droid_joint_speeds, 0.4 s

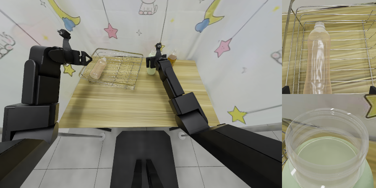R joints -28 1 20 -79 -8 -6 39, 727 -69 132, 90 21 -39, 23 -97 0, 95. L joints 23 -36 0 98 43 -6 -69, 628 351 213, 76 -17 -63, -22 -98 1, 75. Torso joints 80. Base. Camera 217 26 508, 50 0 -87, -1 -100 0

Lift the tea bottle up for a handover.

[0.18, 0.04, 0.00, -0.40, 0.00, -0.04, 0.24, 0.05, 0.00, 0.00, 0.00, 0.00, 0.00, 0.00, 0.00, 0.23, 0.000, 0.000, 0.000, 0.000]
